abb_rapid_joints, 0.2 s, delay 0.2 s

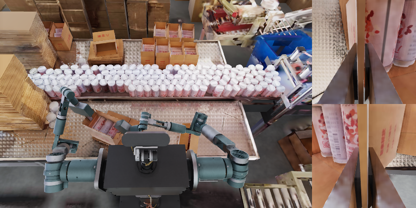R joints -40 104 19 -88 33 74 111, 313 194 210, 26 59 -76, -32 -69 -65, 3. L joints -116 -70 102 -114 -55 131 -16, 409 402 218, -14 -27 -95, -40 -87 30, 3. Camera -179 -14 1314, 54 -3 -84, -2 -100 2
T_ROB_R: MoveAbsJ [-40.1,104.0,18.6,-88.5,33.2,73.9,110.6], vmax, fine, tool0;
T_ROB_R: g_MoveTo 2.8;
T_ROB_L: MoveAbsJ [-116.2,-69.9,101.6,-113.8,-55.3,131.1,-16.3], vmax, fine, tool0;
T_ROB_L: g_MoveTo 2.8;

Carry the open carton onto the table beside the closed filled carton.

T_ROB_R: MoveAbsJ [-39.7,101.0,19.2,-91.0,35.1,74.0,109.5], vmax, fine, tool0;
T_ROB_R: g_MoveTo 0.0;
T_ROB_L: MoveAbsJ [-116.7,-71.5,103.5,-113.9,-54.3,130.7,-18.4], vmax, fine, tool0;
T_ROB_L: g_MoveTo 0.0;
